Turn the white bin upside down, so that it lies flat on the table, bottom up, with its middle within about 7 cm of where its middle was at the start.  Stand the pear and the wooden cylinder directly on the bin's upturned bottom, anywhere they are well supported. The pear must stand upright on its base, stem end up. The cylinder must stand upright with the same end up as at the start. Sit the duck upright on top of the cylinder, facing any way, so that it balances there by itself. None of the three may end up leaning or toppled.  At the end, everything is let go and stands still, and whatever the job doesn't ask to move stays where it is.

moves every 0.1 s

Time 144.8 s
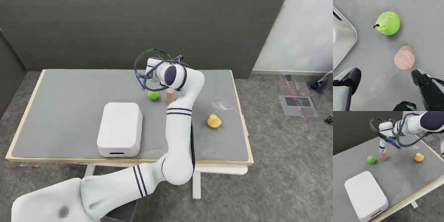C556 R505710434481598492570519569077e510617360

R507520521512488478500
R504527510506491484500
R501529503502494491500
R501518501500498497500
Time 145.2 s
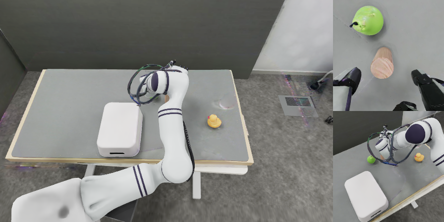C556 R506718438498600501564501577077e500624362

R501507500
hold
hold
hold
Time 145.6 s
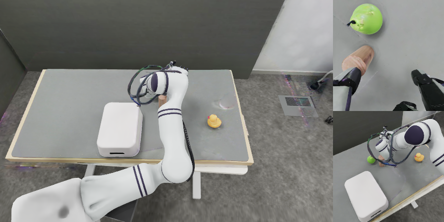C556 R507719439500600500564500577077e500625363

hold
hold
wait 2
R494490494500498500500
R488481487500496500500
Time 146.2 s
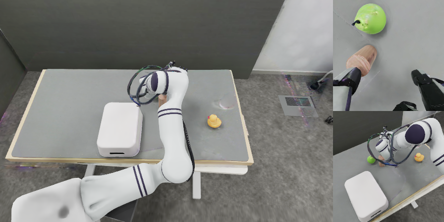C556 R505718437499600499563501578077e500623362

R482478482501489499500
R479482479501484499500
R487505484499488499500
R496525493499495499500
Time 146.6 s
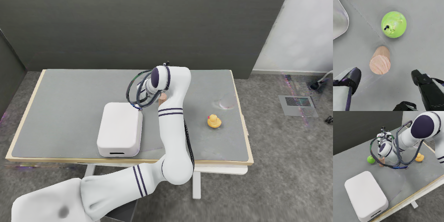C556 R498715431499600501550500587077e500616359

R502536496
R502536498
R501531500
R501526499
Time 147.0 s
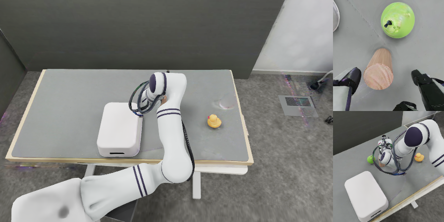C556 R498729430500600500550501587077e498626363

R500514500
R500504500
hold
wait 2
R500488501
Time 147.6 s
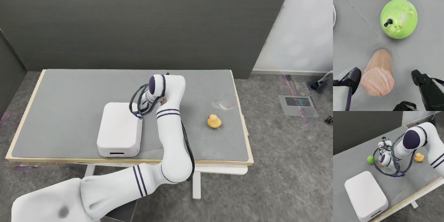C556 R498731430500600499549500587077e498627363

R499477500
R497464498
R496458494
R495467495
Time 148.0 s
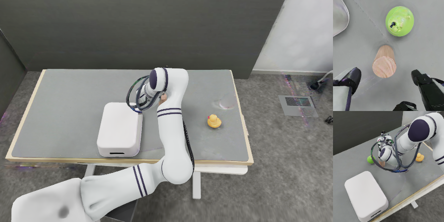C556 R497717428500600500549500587077e499618360

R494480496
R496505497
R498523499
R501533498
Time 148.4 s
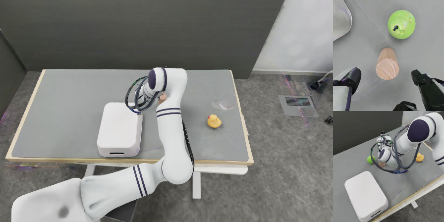C556 R496718428499600500549500587077e498618360

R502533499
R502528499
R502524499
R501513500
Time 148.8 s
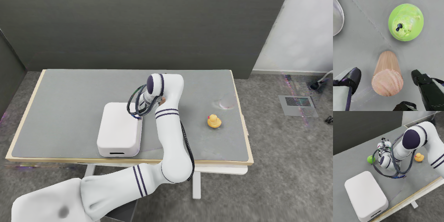C556 R496730428500600500549500587077e496627363

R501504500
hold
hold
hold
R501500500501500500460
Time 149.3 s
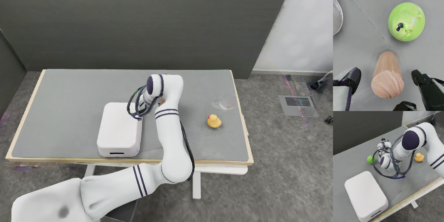C556 R496731428500600500549500587073e496628363

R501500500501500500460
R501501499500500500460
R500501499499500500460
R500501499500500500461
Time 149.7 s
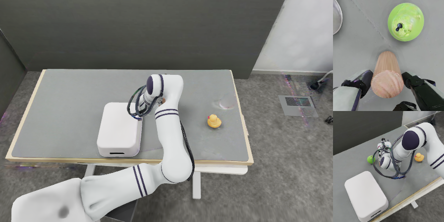C556 R496731428500600500549500587043e496628363

R500501499500501500461
R500500500500500500461
R500491500
R499482499
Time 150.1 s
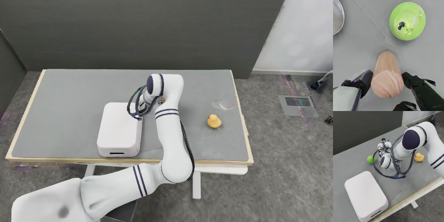C556 R496730427500600499549501587043e496627363

R496464500501498500490
R492452499501496500490
R479448493501491501490
R467451487501486501490
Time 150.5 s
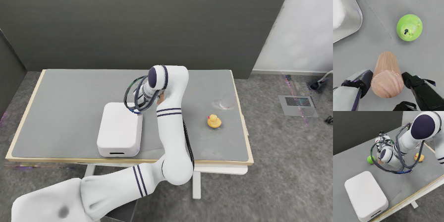C556 R491713424500600499541501591043e499612357

R456461481501482501490
R451469478501481501490
R448477475501481500490
R447480475501482500490
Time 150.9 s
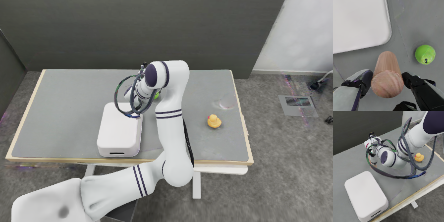C556 R471702414499600499516501599043e498602350

R447486475501481500490
R447490475501479500490
R455502478501481500490
R463511482501483500490
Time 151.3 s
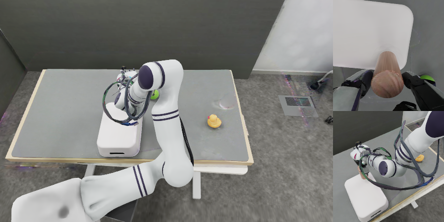C556 R451700405499600500488500599043e494600348

R480519490500490499490
R491521496500496499490
R498517501
R499512501
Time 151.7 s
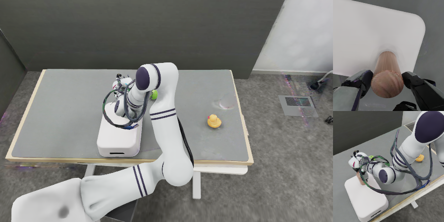C556 R447708402500600499482501598043e492606351

R500505502
R500502501
R500500500
R500500500
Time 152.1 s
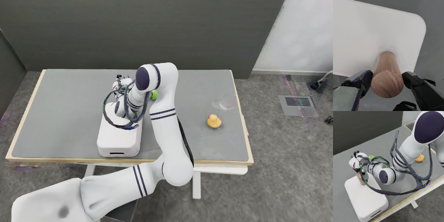C556 R448708402500600499482501598043e491606351

R499496502
R499495502
R499496501
R499498501
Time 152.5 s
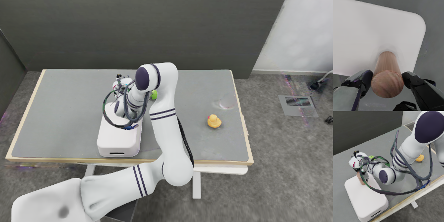C556 R448708402500600499482501598043e491606351

R499498502
R499497502
R499497502
R499498502
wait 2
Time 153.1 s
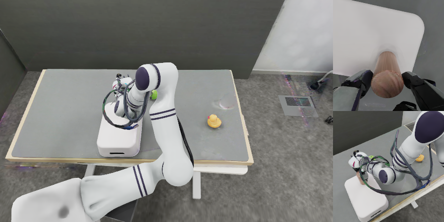C556 R448707402500600500482500598043e492605351

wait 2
R500500500500500500540
R500500500500500500540
R501489500500500501540
R501479500500500501535
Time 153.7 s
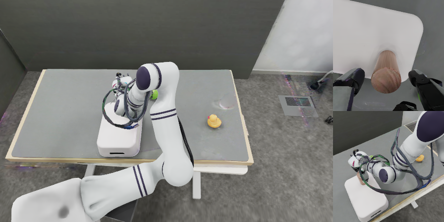C556 R448704403500600500482500598072e494604350

R513469508501506506524
R525466514501512511515
R541484523502517515510
R549503528503519518507
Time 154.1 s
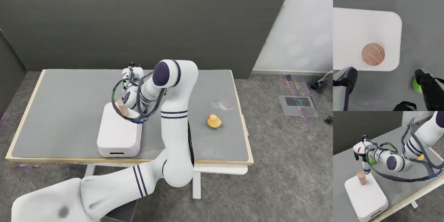C556 R458694410482598505499494600087e506601349

R555521528502519516505
R553526528502518514505
R550530528501517514500
R549531530502516514500
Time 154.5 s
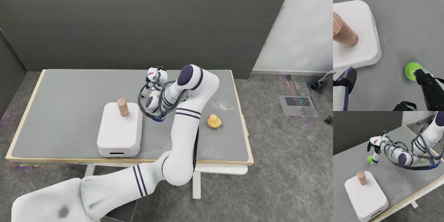C556 R477703423462591516525494597089e522616357

R548535530502517514500
R547537530502518515500
R535539527502516513500
R526540524501515511500
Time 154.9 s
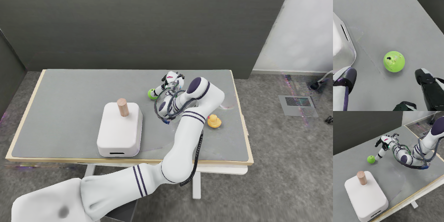C556 R492716435449581530548498588089e529633360

R508535517500509507500
R497530511499503502500
R493517504
R497507500
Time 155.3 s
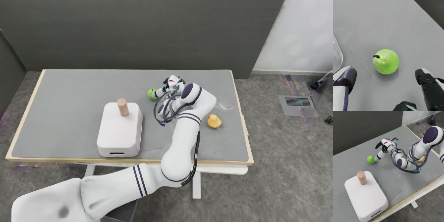C556 R492725440448579533553500585089e525642363

R500502499
R499502499
R499502499
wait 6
R493512503
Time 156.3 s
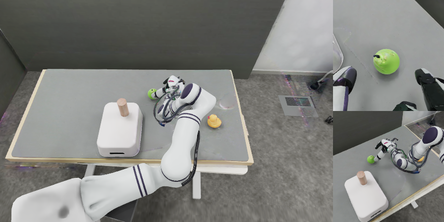C556 R492726440447578533553500585089e524643363

R486524507
R481532508
R479534509
R482528508
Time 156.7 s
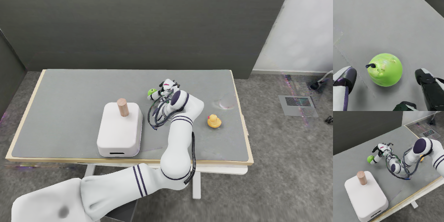C556 R485738444447579533553500585089e516653364

R484523507500500500500
R492511504
R496504500
hold
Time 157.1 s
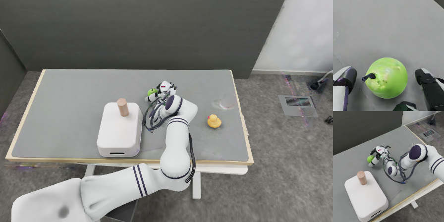C556 R482742445447578533553500585089e511658363

hold
R501500501500500500460
R501500501500500500460
R500500500500500500460
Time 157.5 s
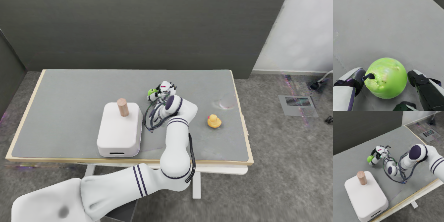C556 R482742445447578533553500585060e511658363

R500500500500500500460
R500500500500500500460
R500500500500500500460
R500500500500500500460
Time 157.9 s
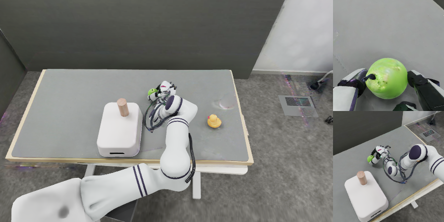C556 R482742445447578533553500585056e511658363

R500491499
R500481499
R500463495501496500490
R501452489501493500490
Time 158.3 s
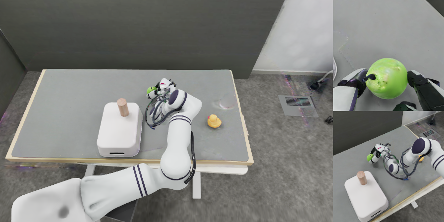C556 R481735443447579531551501586055e514652364

R499453473501485500490
R497458459501478501490
R496470448500475501490
R495477445500475501490
